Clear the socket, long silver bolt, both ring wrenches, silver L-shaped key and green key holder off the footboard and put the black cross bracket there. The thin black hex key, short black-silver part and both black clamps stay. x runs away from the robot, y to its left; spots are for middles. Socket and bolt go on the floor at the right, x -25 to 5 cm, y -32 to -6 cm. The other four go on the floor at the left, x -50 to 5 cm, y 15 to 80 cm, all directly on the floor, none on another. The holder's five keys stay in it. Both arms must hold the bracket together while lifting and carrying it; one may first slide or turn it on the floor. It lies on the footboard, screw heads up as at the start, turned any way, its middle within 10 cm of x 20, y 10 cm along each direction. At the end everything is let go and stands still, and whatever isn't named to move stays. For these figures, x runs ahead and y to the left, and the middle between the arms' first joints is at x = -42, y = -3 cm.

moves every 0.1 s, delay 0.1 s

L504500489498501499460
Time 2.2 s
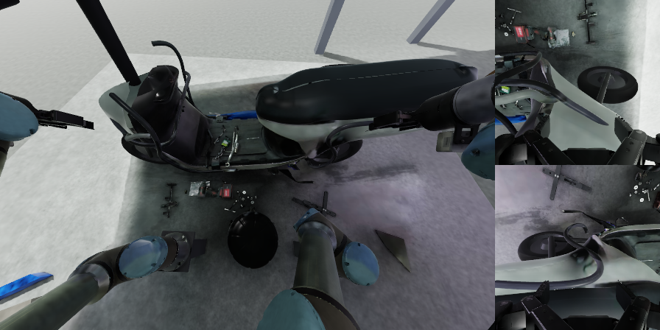C563 R606589320503588547400502502088 L362591328502588547400500503087

L508499477496503499460
L520500461494505498460
L528502453493507497468
L544510453492508497484
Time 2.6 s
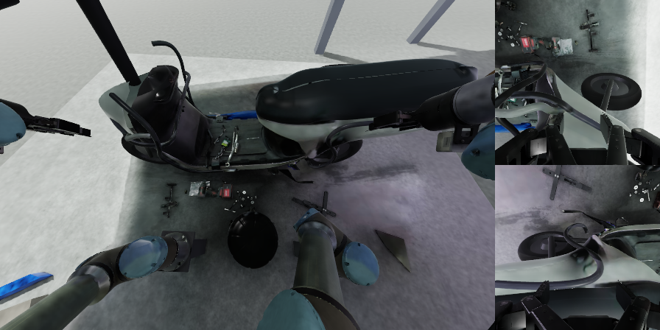C563 R606589320503588547400502502088 L366591319505591542400502507049

L553516459492508497492
L563523474494507498500
L565526484496506498500
L566530498498505499500
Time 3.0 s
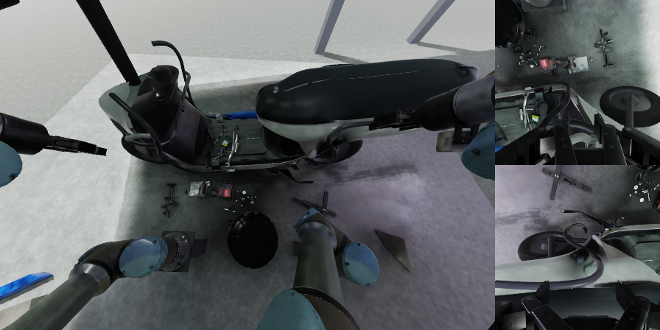C563 R606589320503588547400502502088 L385598305512594533402507516037

L565531504499504500500
L564532511
L564532512500503500500
L564532514
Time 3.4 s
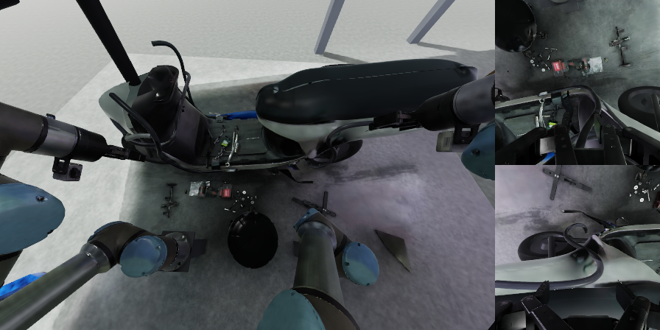C563 R606589320503588547400502502088 L409609307513594531402507521037

L564532514500503500500
L562534517500503501500
L561536518500503501500
L557539522499503501500
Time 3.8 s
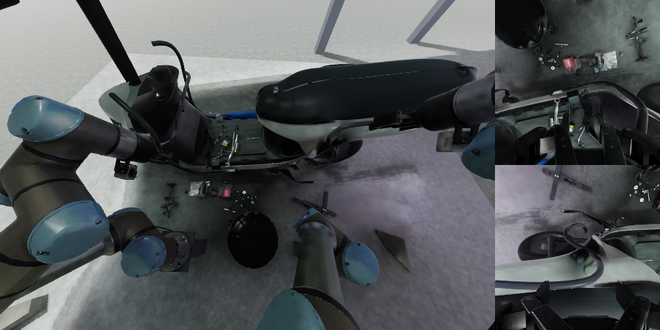C563 R606589320503588547400502502088 L432621312514594530403507524037

L555541524499503500500
L550545529499504500500
L547547531499504500500
L541549535499504500500
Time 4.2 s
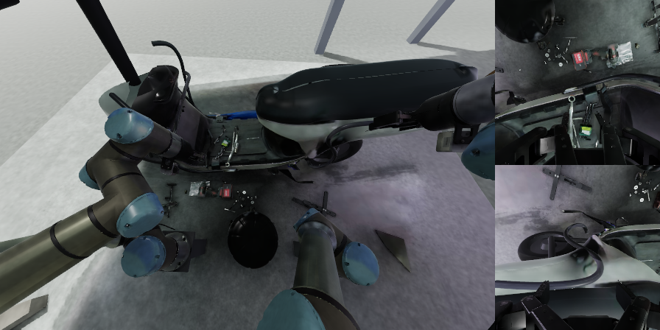C563 R606589320503588547400502502088 L451636321515594529404507528037

L537550537498504500500
L530552540498504500500
L526553542498504500500
L521553545499504500500
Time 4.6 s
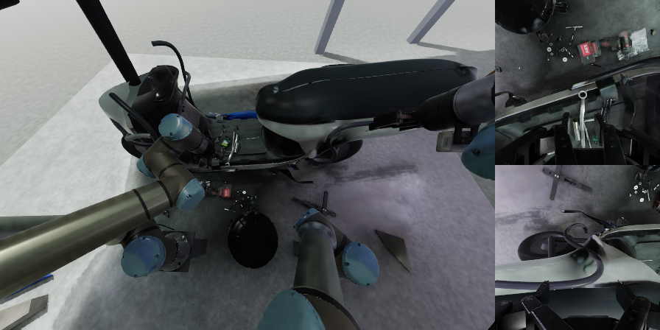C563 R606589320503588547400502502088 L464654335517595526406507533037

L519553546498504500500
L515551545498504500500
L514549543498504500500
L509542531
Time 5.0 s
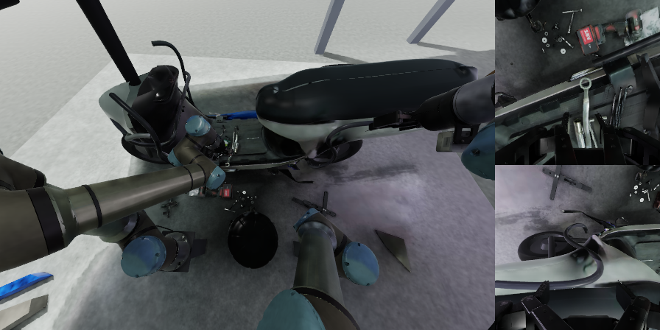C563 R606589320503588547400502502088 L471673351518596523408508537037

L506537522
L501521509
L501508505
hold
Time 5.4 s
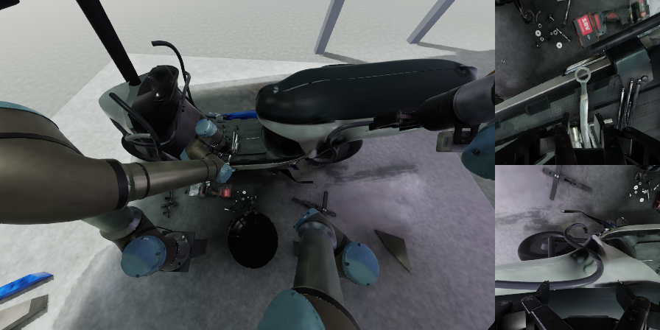C563 R606589320503588547400502502088 L473685358518596522408508539037

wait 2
L500511501
L500522501500501499500
L499529501
L499526500
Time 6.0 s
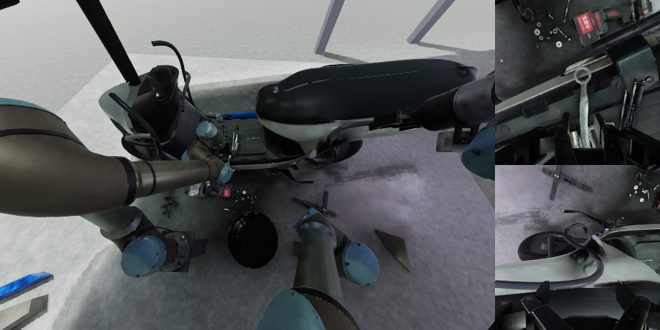C563 R606589320503588547400502502088 L473689359519596522408509539037

L499516500500500500463
L499508499500500501463
L499501499500500501464
L499501499499500501481
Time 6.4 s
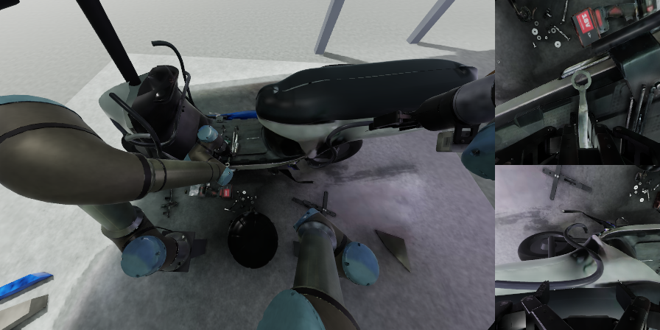C563 R606589320503588547400502502088 L473694359519596522409509540015

L500500500500500500488
L500500500500500499488
L500500500500500500488
hold
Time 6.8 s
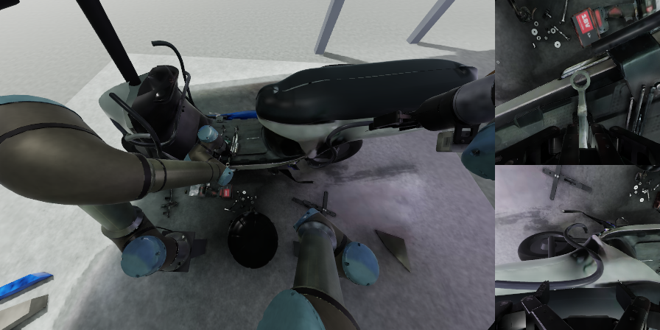C563 R606589320503588547400502502088 L473694359519596522409509540012

hold
hold
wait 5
L500489500
L500478500
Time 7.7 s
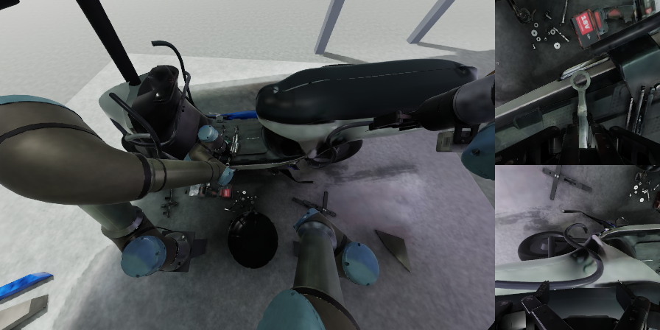C563 R606589320503588547400502502088 L473694359518596522409508540012

L497461495500504501490
L494454490500508503490
L486454477499518507490
L480460468498524510490
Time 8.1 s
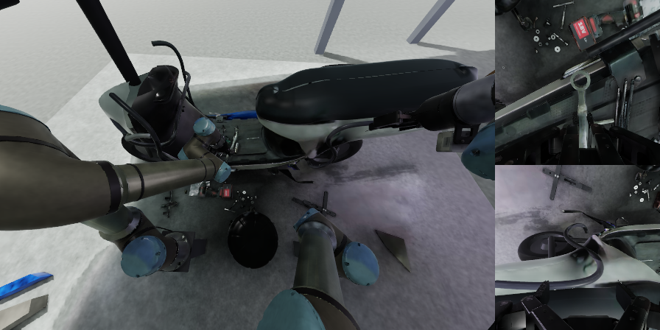C563 R606589320503588547400502502088 L471681356517596520411506546012

L475473461497531511490
L474482461497532511490
L474497461497533510490
L475504462497533510490
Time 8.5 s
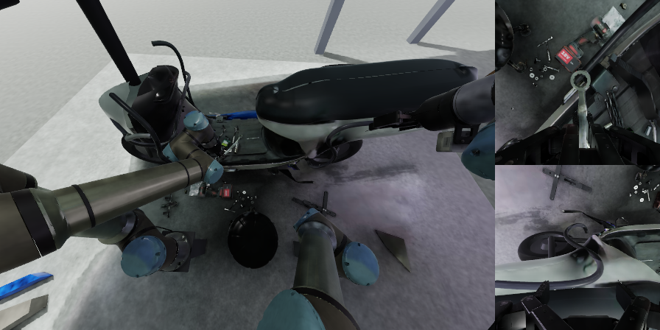C563 R606589320503588547400502502088 L463671343510599512434498575012

L475515463496534509490
L475519464495534508490
L475527464495534507490
L475531464495534506490
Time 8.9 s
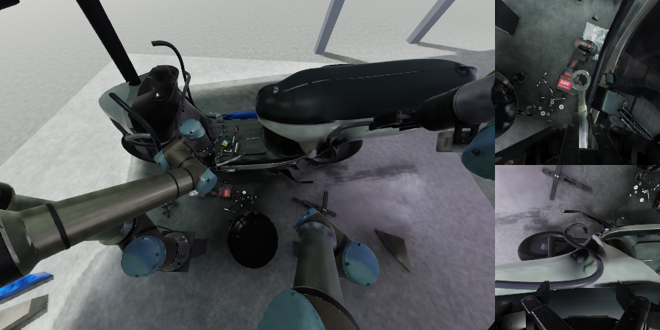C563 R606589320503588547400502502088 L453676330502600504471497596012

L476537465494535506490
L475539466494534505490
L476542466493534505490
L475543465493534504490
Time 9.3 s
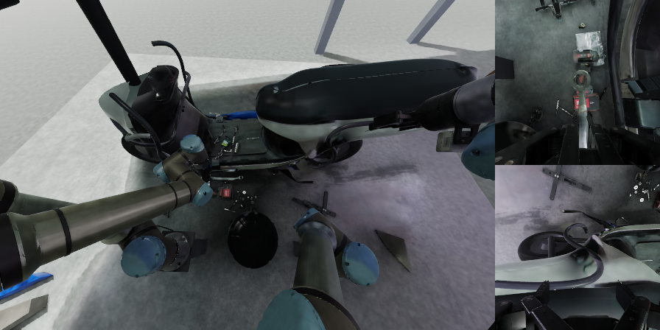C563 R606589320503588547400502502088 L445689318496600498514503599012

L478546466492535503490
L478548465491534502490
L482552465491534502490
L484555464490534502490
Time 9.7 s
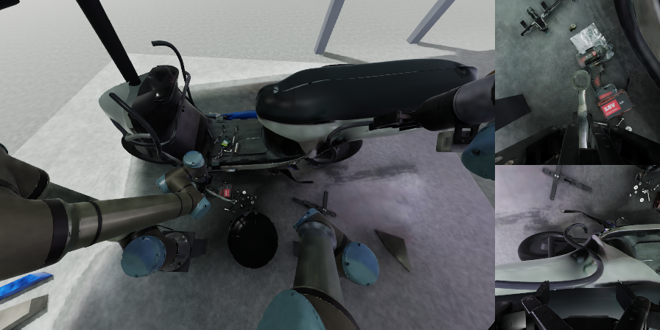C563 R606589320503588547400502502088 L437706305490599491554513583012

L490561465490533501490
L494564465490532501490
L501567466491529500490
L505566468491526500490
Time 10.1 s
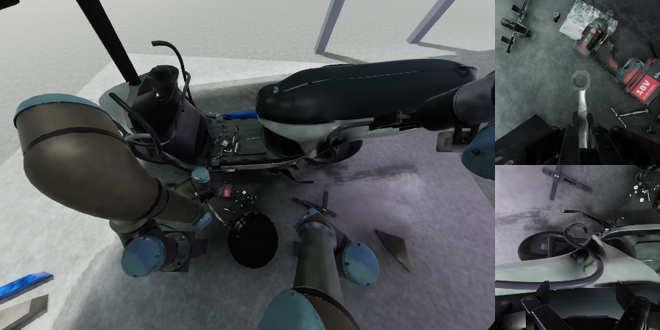C563 R606589320503588547400502502088 L434728293483597485582522553012

L512567472492522499490
L517567475493520499490
L523567479495516499490
L525566481495514500490
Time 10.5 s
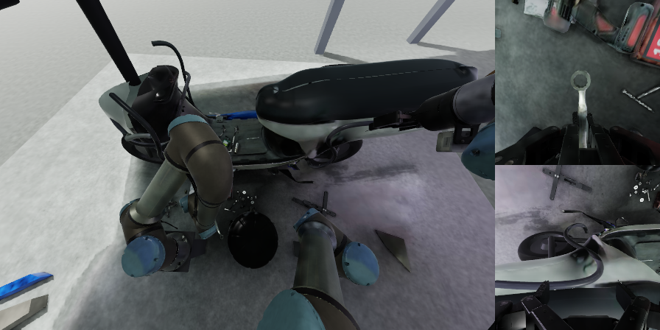C563 R606589320503588547400502502088 L439752284479596481593525525012

L520562486497509500490
L514559490497506500490
L505545495
L502534498
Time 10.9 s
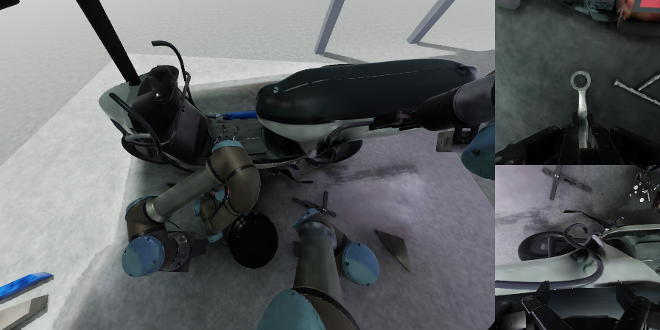C563 R606589320503588547400502502088 L445774279477595480596526514012

L499516499
L499508500
hold
hold
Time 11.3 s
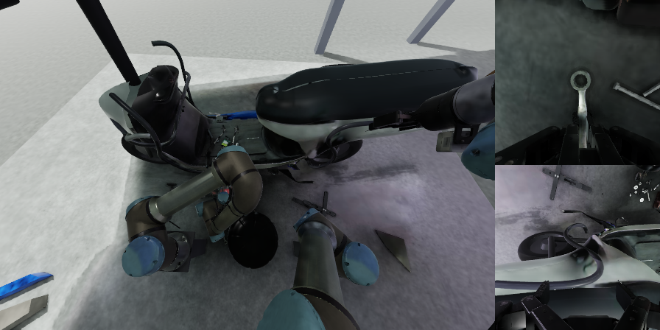C563 R606589320503588547400502502088 L446781279477595480596526513012

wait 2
L499500499500500500519
L499500499500500500519
L500500499500500500519
L500500500500500500508
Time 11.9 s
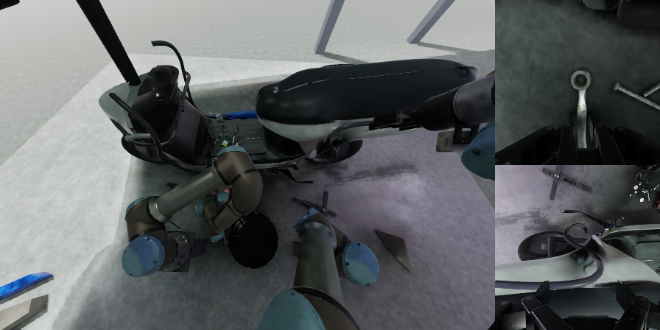C563 R606589320503588547400502502088 L446781279477595480596526513026

hold
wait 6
L500483500
L500467500
L503445502502492501500
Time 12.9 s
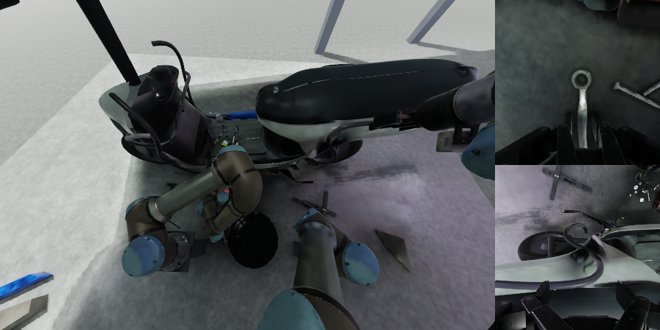C563 R606589320503588547400502502088 L445778279477595480596526513030

L506437505504485502500
L509429509507475503500
L510428512508472503500
L512429518508468503500
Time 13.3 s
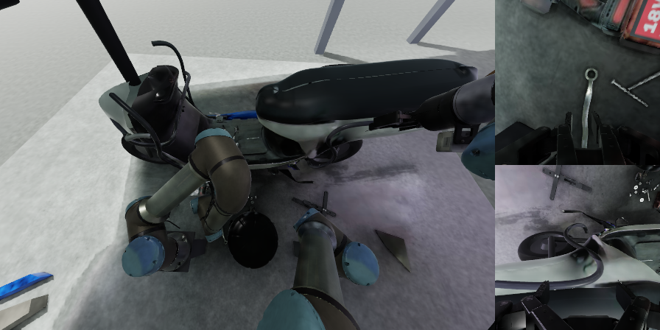C563 R606589320503588547400502502088 L448755281479596480590527534030

L512430522508467503500
L513432528507466503500
L513434530507466504500
L514437536507466503500
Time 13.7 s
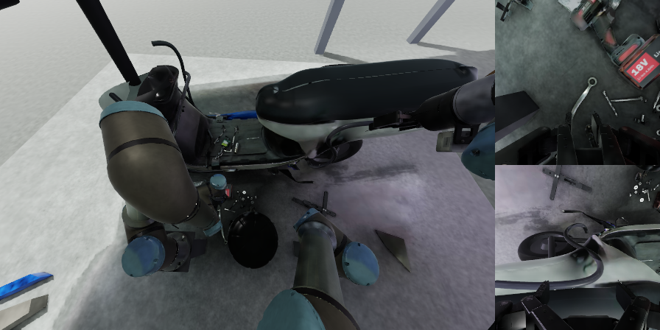C563 R606589320503588547400502502088 L452730289483597482567525570030

L514439539507466503500
L514443544507466502500
L515444546506465503500
L514448550506465503500
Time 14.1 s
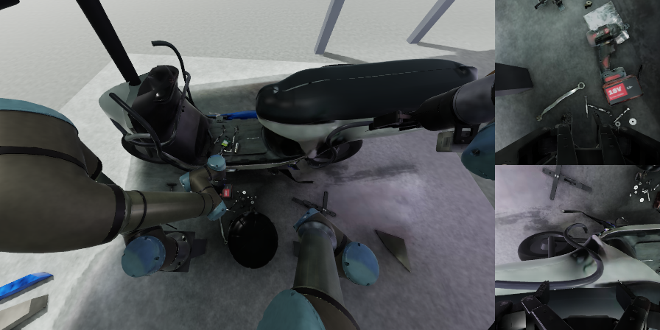C563 R606589320503588547400502502088 L457708303487598483530520593030

L514450553505465502500
L514453555505466502500
L514452556505465502500
L514452556504465502500
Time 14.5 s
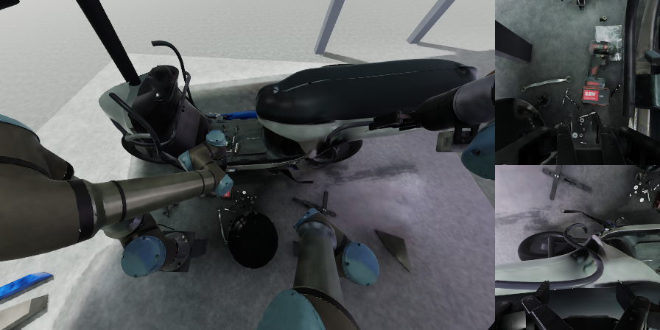C563 R606589320503588547400502502088 L462690322491598485487514598030

L513453556504465502500
L514457556503465501500
L514459557503465501500
L513467559502465501500
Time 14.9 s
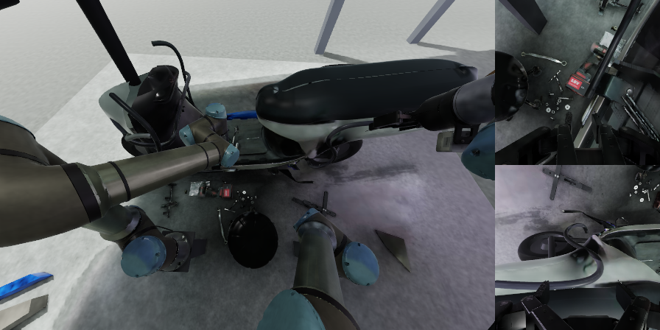C563 R606589320503588547400502502088 L467674342495599486446509584030

L513472561502465501500
L512485563501465501500
L511492565501465501500
L510508567500466501500
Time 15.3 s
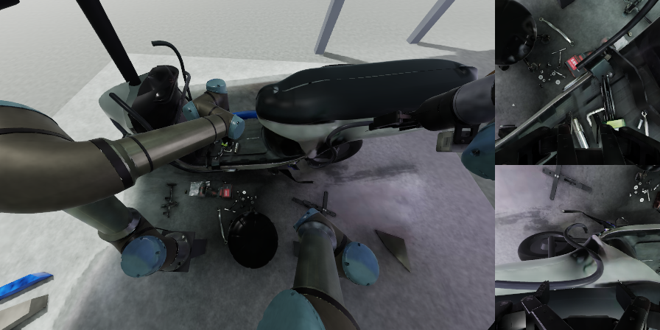C563 R606589320503588547400502502088 L472665364500599488415507553030

L509519568500466501500
L506532561500471501500
L505537555500476500500
L503538537500486500500
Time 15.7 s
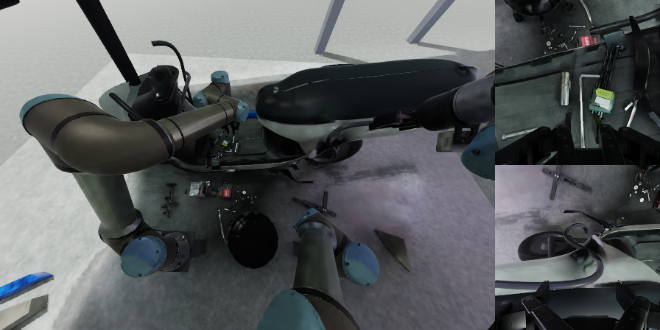C563 R606589320503588547400502502088 L475672388504599489401505515030

L502535526500493500500
L501521510
L500509505
hold
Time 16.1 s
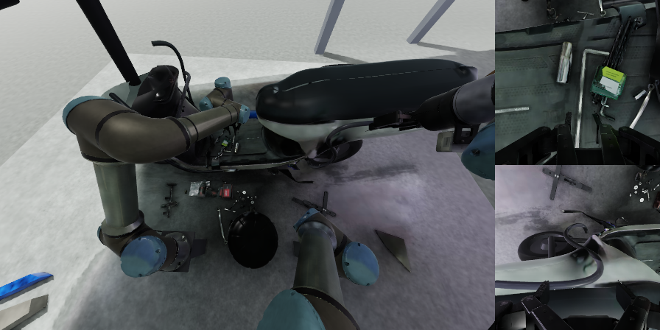C563 R606589320503588547400502502088 L476683396504599489400505506030

hold
L502510500500503500500
L504521500500507500500
L504526500500507500500
L503523499500504500500
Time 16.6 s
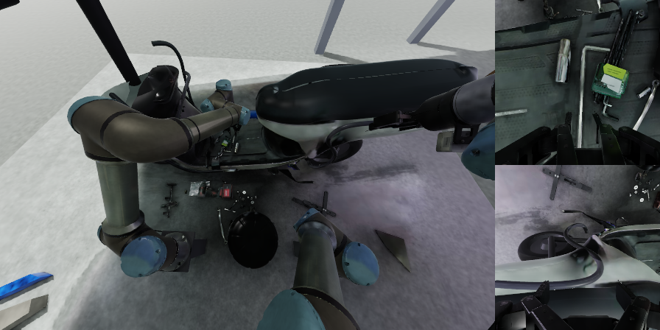C563 R606589320503588547400502502088 L476687396504599489401505511030

L501515499
L501511499
L500505500
L500503500
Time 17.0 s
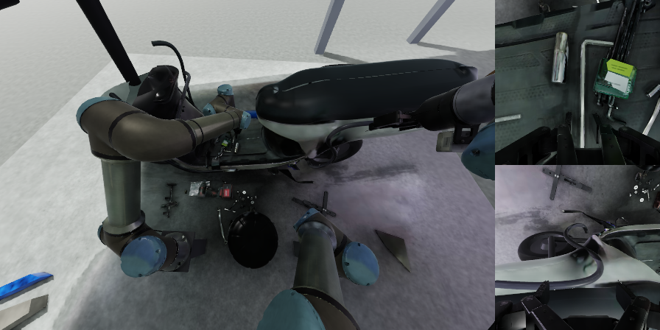C563 R606589320503588547400502502088 L477692396504599489401505513030

L500501499500500500470
L500501499500500500470
L500501500500500500472
L500500500500500500488
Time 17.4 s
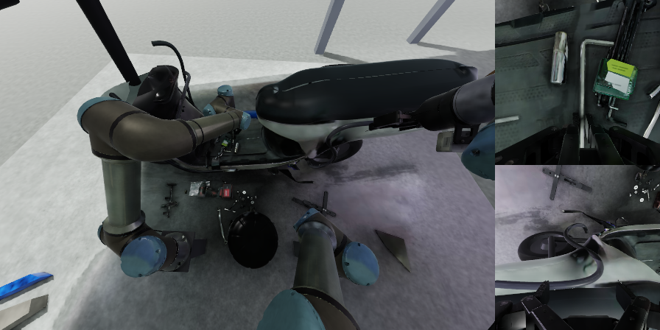C563 R606589320503588547400502502088 L477692396504599489401505513009

L500500500500500500493
L500500500500500500493
L500500500500500500493
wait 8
L500488500
L500476500
L500465491
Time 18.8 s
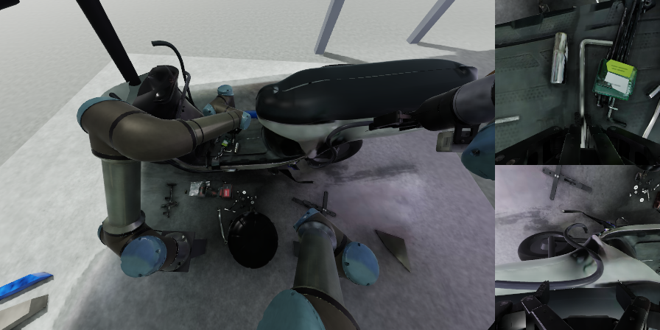C563 R606589320503588547400502502088 L477691396504599489401505513007

L500463481500501500493
L498469458500503500493
L497475444500504500493
L495481431500504500493
